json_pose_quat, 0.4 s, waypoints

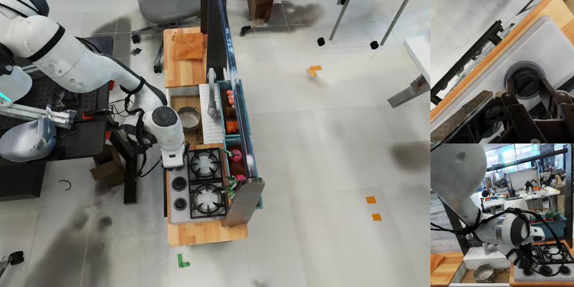R 606 -285 142, -1 -2 -100, 68 74 -2, 35. Camera 717 -680 1100, 4 44 -90, 100 -7 1
{"arm": {"position": [0.606, -0.285, 0.142], "rotation": [0.000, -0.363, -0.932, 0.009], "gripper": 0.035}}

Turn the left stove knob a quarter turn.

{"arm": {"position": [0.603, -0.282, 0.141], "rotation": [0.004, -0.095, -0.996, 0.000], "gripper": 0.000}}
